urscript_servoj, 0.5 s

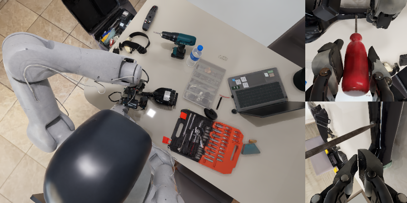R joints -61 -97 10 -87 50 20 -73, 343 190 48, 80 24 -55, -52 -15 -84, 0. L joints 117 71 -121 -117 71 -39 17, 342 139 190, 3 -4 -100, -34 94 -5, 33. Camera 199 -61 1086, 14 10 -99, 56 -83 0
servoj([-1.0690, -1.6996, 0.1785, -1.5125, 0.8666, 0.3427, -1.2677]) # right
rq_move(255) # right
servoj([2.0485, 1.2446, -2.1087, -2.0344, 1.2357, -0.6890, 0.3016]) # left
rq_move(186) # left

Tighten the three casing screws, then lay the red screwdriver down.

servoj([-1.0753, -1.6952, 0.1774, -1.5053, 0.8744, 0.3479, -1.2651]) # right
servoj([1.9279, 1.2536, -2.1226, -2.0662, 1.1884, -0.7033, 0.3098]) # left
rq_move(255) # left
